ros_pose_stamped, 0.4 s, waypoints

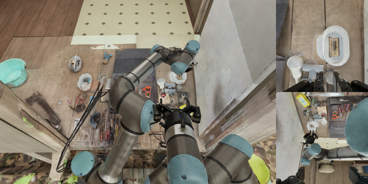R 146 -164 566, 86 -10 -50, 9 100 -5, 87. L 595 -329 168, 20 0 -98, -2 -100 0, 22. Camera -145 -39 1086, 54 1 -84, 0 -100 -1
right_pose: {position: {x: 0.1460, y: -0.1638, z: 0.5661}, orientation: {x: 0.025, y: 0.865, z: -0.042, w: 0.499}}
right_gripper: {position: 0.0873}
left_pose: {position: {x: 0.5948, y: -0.3290, z: 0.1681}, orientation: {x: -0.995, y: 0.010, z: -0.099, w: 0.000}}
left_gripper: {position: 0.0223}

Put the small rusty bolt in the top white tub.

left_pose: {position: {x: 0.5927, y: -0.3280, z: 0.1698}, orientation: {x: -0.995, y: 0.010, z: -0.101, w: 0.000}}
left_gripper: {position: 0.0221}
